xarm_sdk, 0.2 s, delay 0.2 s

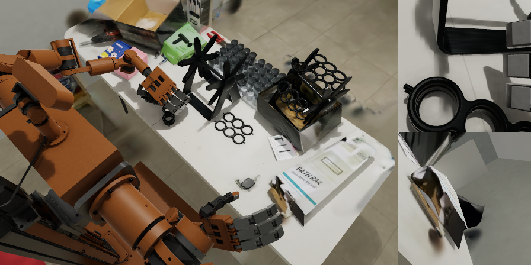R 324 -423 133, 92 2 -39, -3 100 -1, 114, tips -129 -30 147, -227 -162 111, -203 -195 108, -176 -221 95. L 505 192 47, 38 18 -91, 62 -78 11, 63, tips -133 57 131, -159 129 129, -132 155 128, -106 179 116. Camera -16 -492 1150, 39 35 -85, 67 -74 0
right.set_servo_cartesian([324.1, -422.6, 132.5, -179.0, 67.2, -177.4])
right.set_gripper_position(850)
right.move_thumb(-128.7, -30.1, 147.4)
right.move_index(-226.6, -162.4, 111.0)
right.move_middle(-203.4, -194.7, 108.2)
right.move_ring(-176.4, -221.2, 95.0)
left.set_servo_cartesian([505.1, 191.5, 46.9, 173.1, -24.2, 41.2])
left.set_gripper_position(446)
left.move_thumb(-133.0, 56.6, 131.4)
left.move_index(-158.5, 129.3, 128.7)
left.move_middle(-131.8, 155.0, 127.9)
left.move_ring(-106.1, 179.3, 115.9)

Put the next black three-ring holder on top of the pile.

right.set_servo_cartesian([325.0, -420.8, 133.4, -179.1, 67.2, -177.4])
right.move_thumb(-128.8, -30.0, 147.3)
right.move_index(-226.4, -162.3, 111.2)
right.move_middle(-202.8, -194.2, 108.8)
right.move_ring(-176.1, -221.0, 95.3)
left.set_servo_cartesian([504.6, 191.0, 50.6, 173.5, -24.4, 41.1])
left.set_gripper_position(435)
left.move_index(-157.5, 128.4, 128.7)
